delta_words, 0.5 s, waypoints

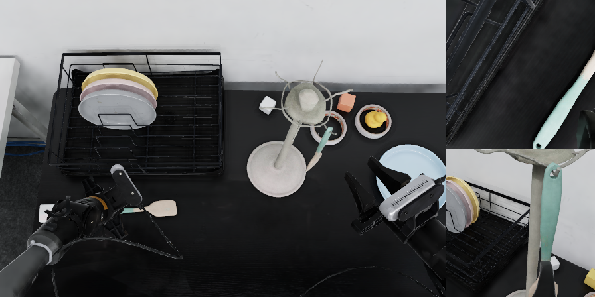R 231 685 188, -52 27 81, 84 -1 54, 41. L -240 938 186, 7 95 29, 54 21 -82, 0. Camera 1052, 0 95 32, 100 0 0

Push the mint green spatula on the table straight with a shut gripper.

R right 0 open 1 L left 28 down 31 away 9 tipnear 3 cw 49 tipleft 17
